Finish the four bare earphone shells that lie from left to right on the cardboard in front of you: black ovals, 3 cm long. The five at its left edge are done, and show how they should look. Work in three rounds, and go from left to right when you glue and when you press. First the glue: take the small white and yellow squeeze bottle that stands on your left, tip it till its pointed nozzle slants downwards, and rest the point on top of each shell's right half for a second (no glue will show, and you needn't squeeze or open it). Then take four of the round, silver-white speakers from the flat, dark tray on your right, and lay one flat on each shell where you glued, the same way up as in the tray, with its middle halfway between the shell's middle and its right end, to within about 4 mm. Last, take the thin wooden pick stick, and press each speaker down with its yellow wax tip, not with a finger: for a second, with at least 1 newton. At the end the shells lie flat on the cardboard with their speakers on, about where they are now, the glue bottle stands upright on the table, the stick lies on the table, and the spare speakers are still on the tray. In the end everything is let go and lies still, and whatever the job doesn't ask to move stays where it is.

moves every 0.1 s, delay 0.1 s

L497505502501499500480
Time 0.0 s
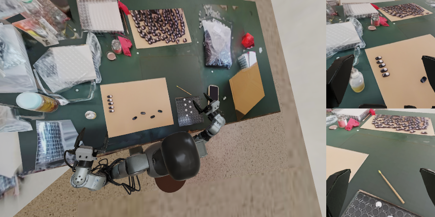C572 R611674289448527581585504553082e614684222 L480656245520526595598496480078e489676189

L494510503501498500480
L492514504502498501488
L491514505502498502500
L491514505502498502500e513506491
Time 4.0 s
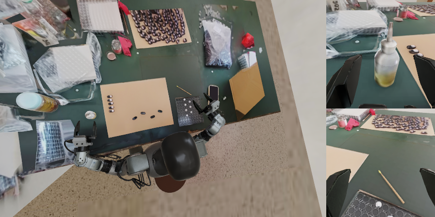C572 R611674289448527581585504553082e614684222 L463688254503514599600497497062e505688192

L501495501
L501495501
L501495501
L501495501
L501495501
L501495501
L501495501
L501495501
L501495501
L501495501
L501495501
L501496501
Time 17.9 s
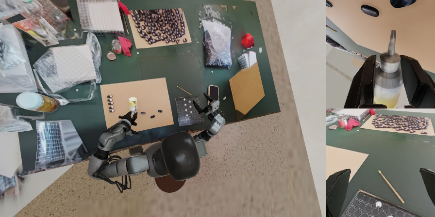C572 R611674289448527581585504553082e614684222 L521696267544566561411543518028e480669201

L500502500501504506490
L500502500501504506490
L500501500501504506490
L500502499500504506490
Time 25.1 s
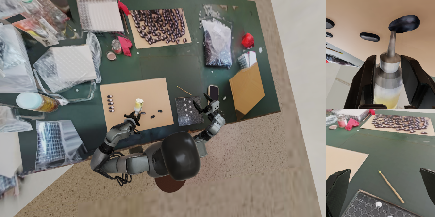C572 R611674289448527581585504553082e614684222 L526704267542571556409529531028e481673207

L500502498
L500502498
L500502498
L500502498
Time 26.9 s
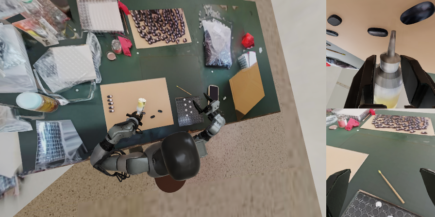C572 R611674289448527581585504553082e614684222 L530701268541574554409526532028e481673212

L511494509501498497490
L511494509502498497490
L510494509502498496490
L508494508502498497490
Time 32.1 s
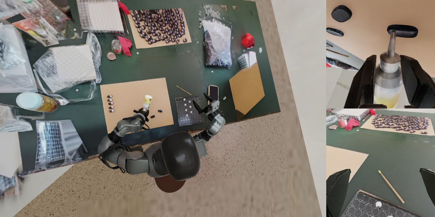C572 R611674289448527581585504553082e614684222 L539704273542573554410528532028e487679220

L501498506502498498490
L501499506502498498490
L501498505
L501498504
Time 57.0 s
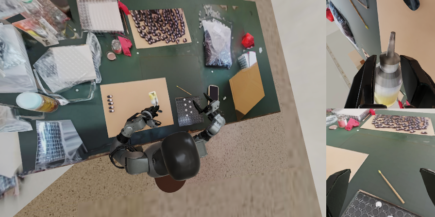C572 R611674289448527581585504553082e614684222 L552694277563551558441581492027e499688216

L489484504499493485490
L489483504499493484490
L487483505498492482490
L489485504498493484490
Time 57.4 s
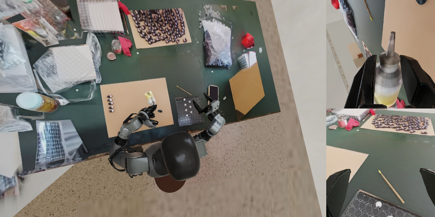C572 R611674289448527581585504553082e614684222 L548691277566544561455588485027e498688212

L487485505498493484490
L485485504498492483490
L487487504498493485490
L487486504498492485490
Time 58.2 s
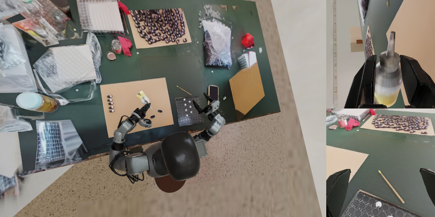C572 R611674289448527581585504553082e614684222 L540687278568529567488595471027e498688204

L486487503498492485490
L486487503498492485490
L484486503498492484490
L485487502498492484490
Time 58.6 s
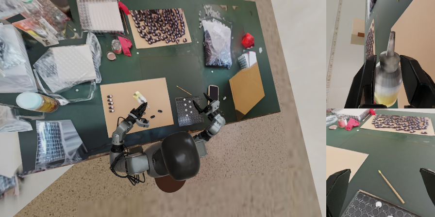C572 R611674289448527581585504553082e614684222 L535686278566522572507593465027e499688201

L484488502498492485490
L483488502498492484490
L483488502498492485490
L482488502498492485490
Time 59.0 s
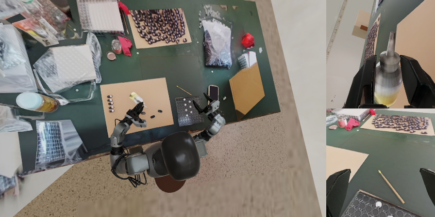C572 R611674289448527581585504553082e614684222 L530684278562516577525589462027e501688198

L482488501498492485490
L481488500498492485490
L481489500497492485490
L481489500498492485490
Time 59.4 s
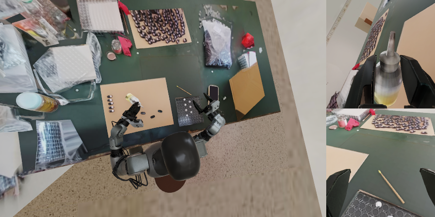C572 R611674289448527581585504553082e614684222 L525683278557511581542582460027e502688195

L481489500498492486490
L486490500499494490490
L486491499499494490490
L485491498499494489490
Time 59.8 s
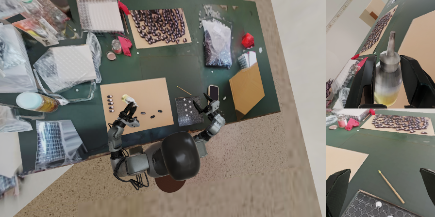C572 R611674289448527581585504553082e614684222 L520682278552507585555574460027e503688193

L483490498498494488490e499497493
L485490498499495490490
L484491498499494490490
L483491498499494490490
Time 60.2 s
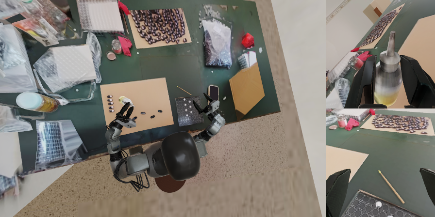C572 R611674289448527581585504553082e614684222 L514681277546505588567564461027e503687191

L482491497499493490490
L482491497499494490490
L487492498500496493490
L487492498499496493490
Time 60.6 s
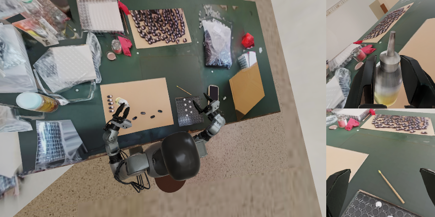C572 R611674289448527581585504553082e614684222 L509680276541503591575556464027e503687190

L485494497499495493490
L483494496498494492490
L483493496499494492490
L484494496499495492490
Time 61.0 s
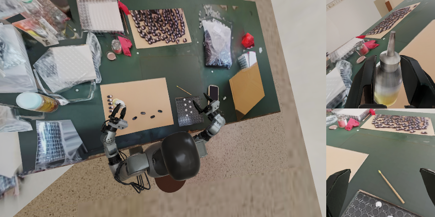C572 R611674289448527581585504553082e614684222 L504680275536503593581549467027e503686189

L484494496499495493490
L483495496499495493490
L482496495498495493490
L481496495498495493490
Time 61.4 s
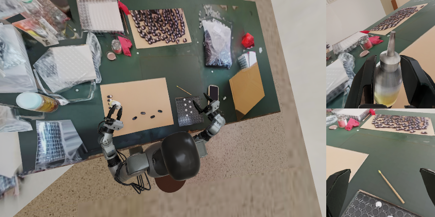C572 R611674289448527581585504553082e614684222 L498679273531503595587540471027e503685188

L481497495498495493490
L483496496498496494490
L483497495498496494490
L482497495498496495490
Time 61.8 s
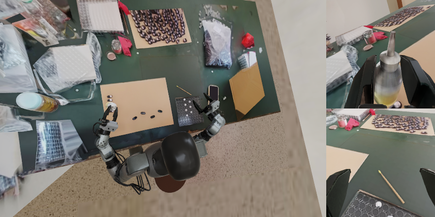C572 R611674289448527581585504553082e614684222 L493679272527504596590534473027e503685187

L481497494498495495490
L481497494498495495490
L481497494498495494490
L481497495499495494490
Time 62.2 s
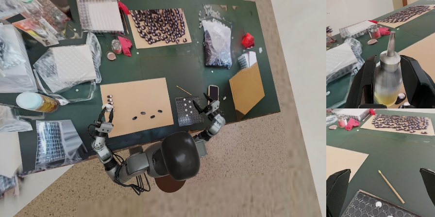C572 R611674289448527581585504553082e614684222 L487680270522506597594527477027e502684186

L484497496499496496490
L484497495499496496490
L484497495498496496490
L482497494498496495490
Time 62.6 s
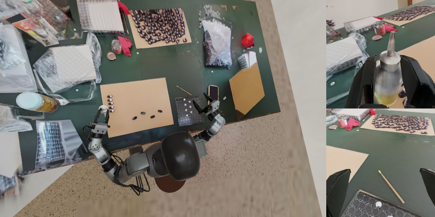C572 R611674289448527581585504553082e614684222 L482680269518507598596521481027e501683186

L482497494498496495490
L481497494498495495490
L481496494498495495490
L484496495499496496490
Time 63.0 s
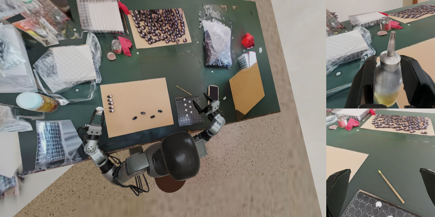C572 R611674289448527581585504553082e614684222 L477681267514510599598514485027e499682185

L484498495499496495490
L483499495499496495490
L482499495498496495490
L483499495499496496490
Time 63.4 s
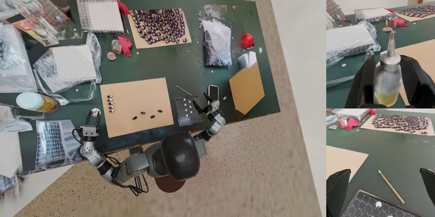C572 R611674289448527581585504553082e614684222 L471682266510512599599507489027e498681186

L485498495499496496490e498501503
L486498496499496497490
L487498496499496497490
L489499496499497498490
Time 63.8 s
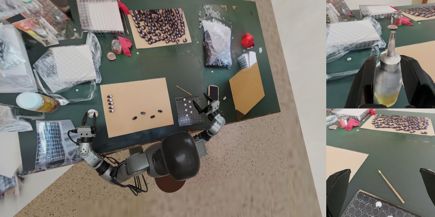C572 R611674289448527581585504553082e614684222 L467683265506514599600502493027e497681186

L492499497
L494499498501499499490
L495500499
L496501499501499500490
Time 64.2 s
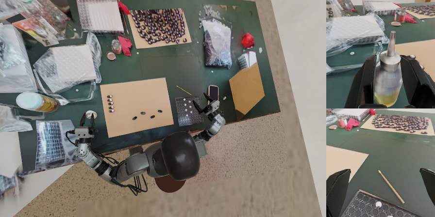C572 R611674289448527581585504553082e614684222 L465685264505515599600500495027e497681187

L497501499
L497502499500499500490
L497501499
L497501500
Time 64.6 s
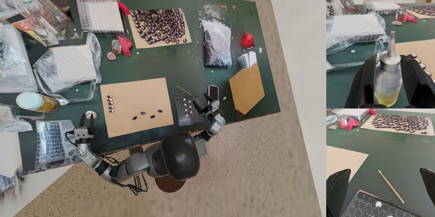C572 R611674289448527581585504553082e614684222 L465687263505515599600498496027e497682187

L497500500
L497501500500499500490
L497501499
L497501499
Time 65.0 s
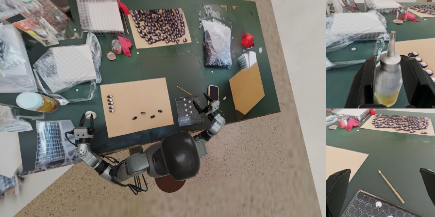C572 R611674289448527581585504553082e614684222 L464688263504515599600498496027e498682187

L497500499
L498500500
L499500500
L499501500
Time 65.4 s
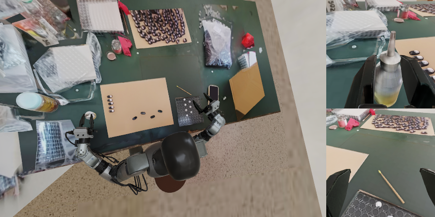C572 R611674289448527581585504553082e614684222 L464689263504515599600498496027e498682188

hold
hold
hold
hold
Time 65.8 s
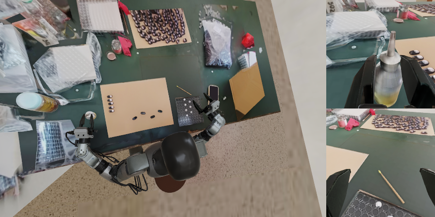C572 R611674289448527581585504553082e614684222 L464689263504515599600498496027e498683188

hold
L499499500500499500535
L499499500500499500535
L500498500500499500530
L500497500501500501510
L500497500
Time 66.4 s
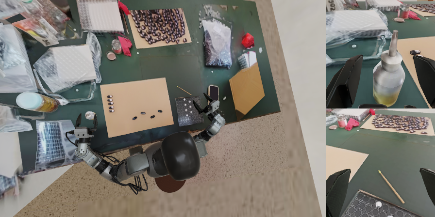C572 R611674289448527581585504553082e614684222 L464690263504515599600497497061e498683188

L500497500
L499498500
L499498500
L499498500
L499498499
L499496494
L500495489
L499494486
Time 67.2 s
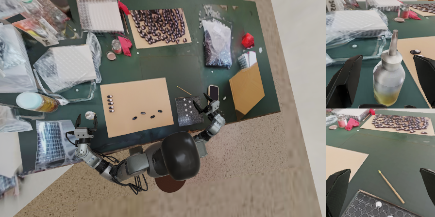C572 R611674289448527581585504553082e614684222 L463690261503516599600498497061e499682187

L500491487
L500491489
L501492492
L501482484
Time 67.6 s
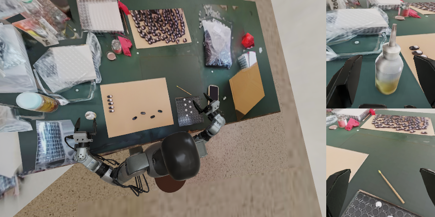C572 R611674289448527581585504553082e614684222 L463689258503516599600498497061e500681184

L500471474
L500475480
L500483492
L501491500
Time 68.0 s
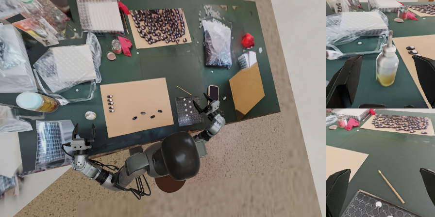C572 R611674289448527581585504553082e614684222 L463683251502515599600498498061e500678180

L501494500
L501495500
L500496500
L500496500
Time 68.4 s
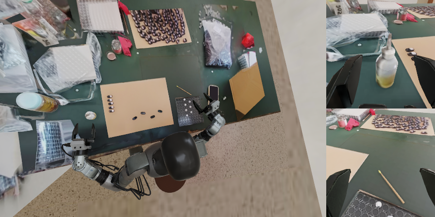C572 R611674289448527581585504553082e614684222 L463683251503515599600498498061e500678180

L500496500
L500496500
L500496500
L500497499
L501498499
hold
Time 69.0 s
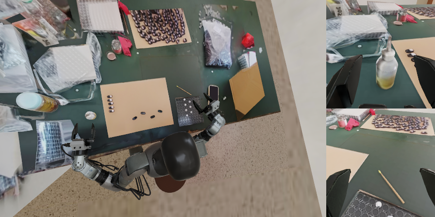C572 R611674289448527581585504553082e614684222 L463682251503514599600498497061e500678180

hold
hold
hold
R500505498496497494460
